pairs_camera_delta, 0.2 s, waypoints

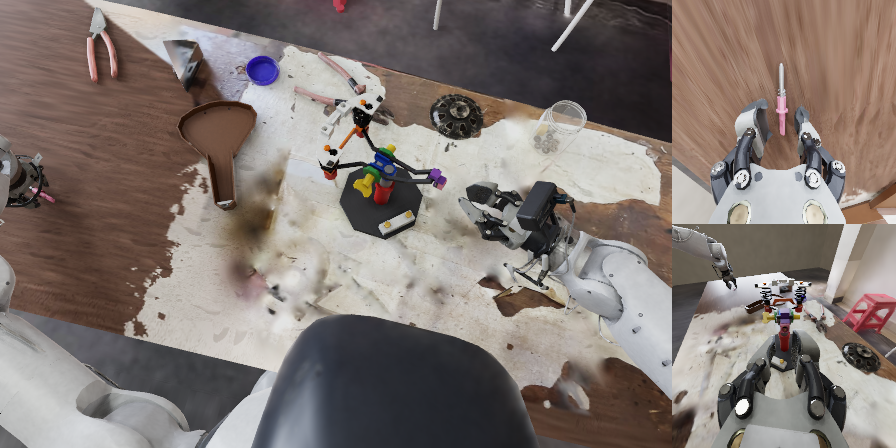R 223 -47 690, -80 -54 26, 59 -76 26, 22. L -673 -75 914, -25 18 95, 47 -84 28, 34. Camera 868, 0 -32 -95

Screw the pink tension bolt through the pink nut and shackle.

R: position x=+0 y=+0 z=+0 rotation rx=+0.0 ry=-0.1 rz=+0.0 grip=+1 | L: position x=-2 y=+0 z=+4 rotation rx=+0.0 ry=-0.1 rz=+0.0 grip=+1
